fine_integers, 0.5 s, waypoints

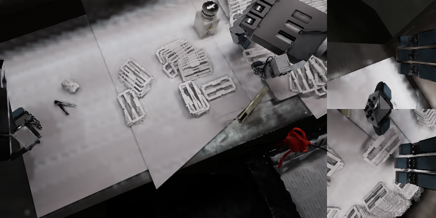R 586 -191 49, 14 -21 -97, -97 -20 -10, 39, tips -108 -62 134, -112 -116 132, -81 -126 131, -58 -145 125. L 444 388 114, 26 44 -86, 65 57 49, 43, tips -108 65 132, -109 113 132, -85 132 132, -61 151 125. Camera 288 57 547, 29 -1 -96, -2 -100 0
58628,-19077,4872,23533,-19395,3762,3917,-10810,-6188,13358,-11222,-11569,13196,-8109,-12590,13099,-5833,-14503,12465,44385,38840,11379,11615,27252,8118,4285,-10834,6478,13166,-10917,11349,13242,-8451,13181,13241,-6146,15079,12507

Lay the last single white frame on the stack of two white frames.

58739,-19177,5083,23489,-19423,3896,3800,-10765,-6123,13405,-11182,-11530,13242,-8094,-12570,13095,-5836,-14508,12466,44404,38819,11377,11619,27246,8115,4183,-10817,6500,13149,-10949,11388,13249,-8409,13125,13230,-6119,15041,12499
